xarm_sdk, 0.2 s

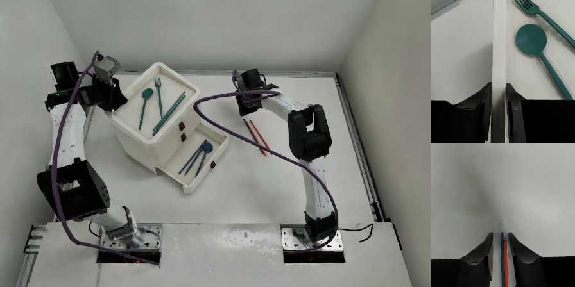R 507 -95 47, 51 20 -84, 38 -93 1, 15. L 392 335 267, 71 -48 -51, -55 -83 1, 16. Camera -182 37 964, 50 -1 -87, 0 -100 2
right.set_servo_cartesian([507.3, -95.1, 47.5, 179.6, -32.9, 22.5])
right.set_gripper_position(138)
left.set_servo_cartesian([392.3, 334.7, 267.1, 178.4, -59.1, -32.2])
left.set_gripper_position(148)

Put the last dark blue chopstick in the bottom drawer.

right.set_servo_cartesian([503.8, -94.1, 45.2, 180.3, -32.3, 22.4])
left.set_servo_cartesian([392.4, 334.8, 267.2, 178.6, -59.1, -32.4])
left.set_gripper_position(0)
